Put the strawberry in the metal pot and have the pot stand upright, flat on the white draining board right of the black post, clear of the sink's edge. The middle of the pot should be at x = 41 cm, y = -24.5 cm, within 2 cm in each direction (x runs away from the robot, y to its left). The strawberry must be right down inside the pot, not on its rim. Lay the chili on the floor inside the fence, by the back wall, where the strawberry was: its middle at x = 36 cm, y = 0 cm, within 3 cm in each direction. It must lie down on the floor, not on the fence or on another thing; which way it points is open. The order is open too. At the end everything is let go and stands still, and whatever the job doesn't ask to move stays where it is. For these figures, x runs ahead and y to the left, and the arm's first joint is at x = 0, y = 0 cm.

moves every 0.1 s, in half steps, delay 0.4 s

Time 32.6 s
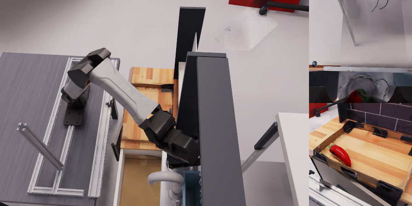C558 R528714323553585500498502400035

R502542499496506502490
R500538500497506504490
R500536500497506504490
R500536500497506504490
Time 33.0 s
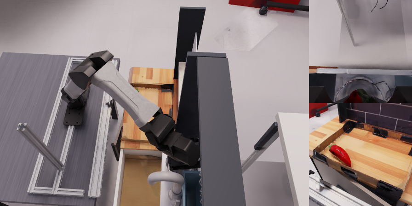C558 R529718323554584500497502400035

R500538500496506502490
R498540501497506504490
R499538503497506504490
R499530503497506504490
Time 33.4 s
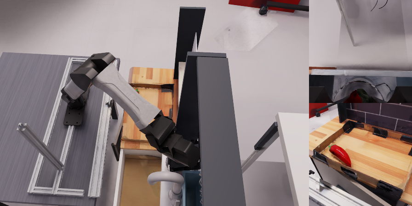C558 R529720322554584500497501400035

R497526504497506504490
R497524504497506504490
R496524502499506503490
R495524503499506503490
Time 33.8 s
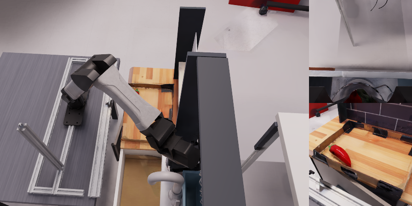C558 R529722322554584499497501400035

R497520504499506503490
R498512501
R504502498
hold
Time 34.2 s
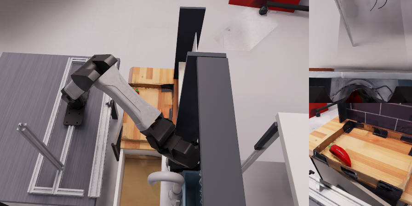C558 R529723322554584499497501400035

hold
hold
hold
hold
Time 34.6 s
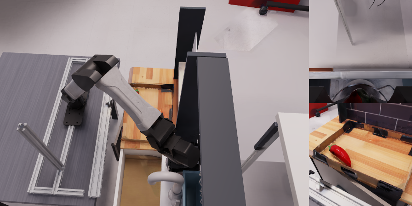C558 R529725323553585497494500400035

R498500501501498502514
R498500501501498502511
R498500501500498500511
hold
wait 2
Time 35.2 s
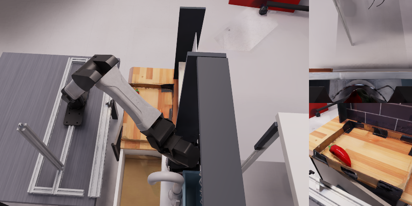C558 R529725322553585497494500400041

hold
hold
R495484503
R491468504
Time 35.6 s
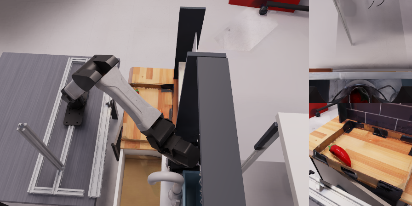C558 R529726322553585497494500400047

R487454506
R486438507
R484418508
R483400506
R475380503496500491500
R467366500494500487500
R447364500493500486500
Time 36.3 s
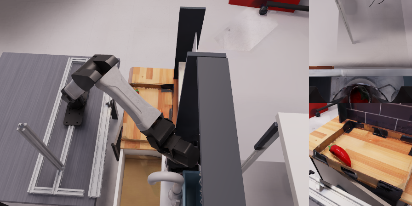C558 R528726323551586498494501400046

R430372502496498486500
R414404509498494492500
R401438520503492496500
R402464526504492500500
